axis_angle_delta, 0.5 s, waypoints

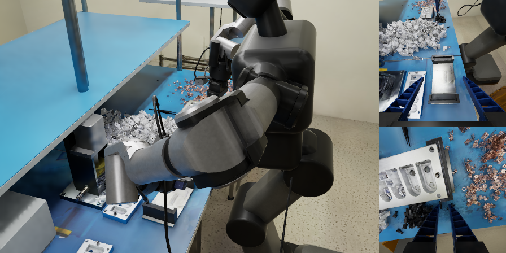R 231 -324 30, 12 2 -99, -25 -97 -5, 23. L 238 240 111, -5 -74 -67, -100 7 0, 102. Camera -49 917 755, 26 -81 -54, -95 -30 0

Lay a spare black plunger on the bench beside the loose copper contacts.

right position: 1.0 0.6 0.1; rotation: -0.55 0.30 0.78 4.2; gripper: 2.4
left position: 0.0 0.0 0.0; gripper: 10.2
